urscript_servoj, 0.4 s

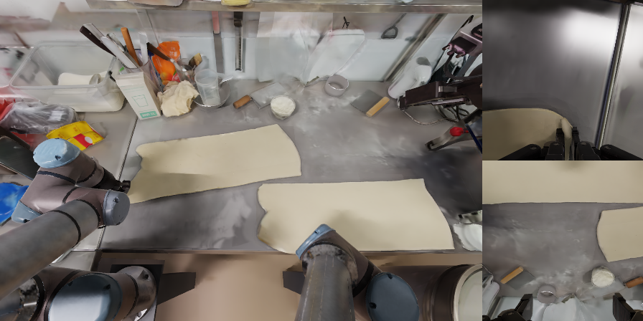R joints 46 -127 110 -94 -70 -41, 373 -379 427, 50 1 -87, -2 100 -1, 88. L joints 83 -99 148 -138 -90 -16, 305 427 24, 0 0 -100, -17 98 0, 10. Camera 70 3 753, 46 -1 -89, 0 -100 1
servoj([0.8000, -2.2226, 1.9219, -1.6436, -1.2165, -0.7190]) # right
rq_move(0) # right
servoj([1.4570, -1.7244, 2.5768, -2.4144, -1.5726, -0.2803]) # left
rq_move(225) # left

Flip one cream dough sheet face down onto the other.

servoj([0.6129, -2.2368, 1.9240, -1.5468, -1.2908, -0.5383]) # right
rq_move(80) # right
servoj([1.4464, -1.7599, 2.5652, -2.3657, -1.5716, -0.3250]) # left
rq_move(91) # left
